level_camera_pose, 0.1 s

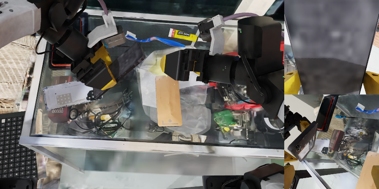R 119 540 275, -74 56 38, 68 65 34, 93. L -35 579 265, 69 67 -28, 15 -52 -84, 71. Camera 707, 7 94 34, 100 -7 0
R530635319426556538568565534093 L491645316569567472515448416071

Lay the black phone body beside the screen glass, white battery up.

R529635316414540533551575541094 L500639314584541465502432427066
